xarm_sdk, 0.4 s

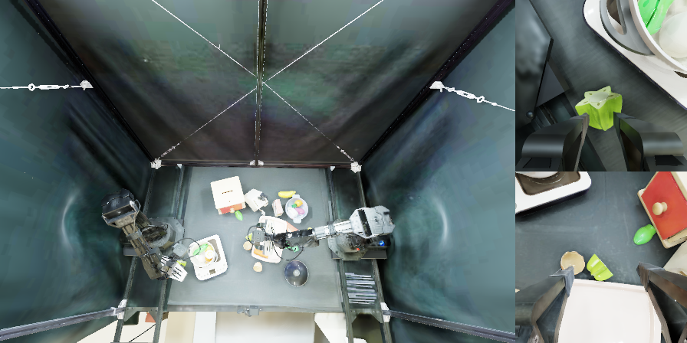R -6 4 143, 20 68 -71, 98 -9 18, 62. L -136 365 43, 20 -11 -97, -50 -87 0, 24. Camera -206 11 1261, 43 -1 -90, 1 -100 2
right.set_servo_cartesian([-6.1, 3.7, 143.2, 165.6, -43.2, 94.5])
right.set_gripper_position(850)
left.set_servo_cartesian([-136.4, 364.8, 42.9, -179.8, -13.0, -29.9])
left.set_gripper_position(329)

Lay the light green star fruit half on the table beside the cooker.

right.set_servo_cartesian([-6.2, 3.8, 143.4, 165.7, -43.3, 94.4])
left.set_servo_cartesian([-130.7, 358.9, 101.1, -179.8, -13.0, -29.9])
left.set_gripper_position(346)
